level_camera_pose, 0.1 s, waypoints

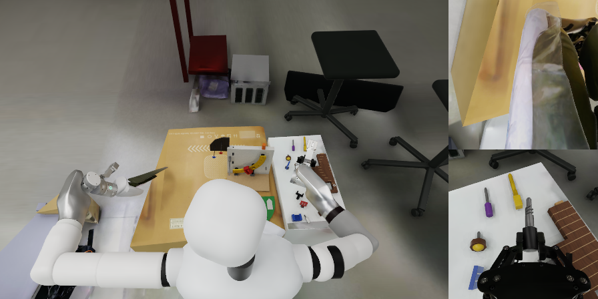R 398 1162 740, 34 55 76, 93 -5 -37, 19. L -406 1137 527, 47 86 21, 83 -51 23, 70. Camera 1250, -1 83 56, 100 1 0
R599790435534555576593495463019 L398784382547586521583449523070

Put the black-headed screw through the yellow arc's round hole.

R586789424534553578593492465000
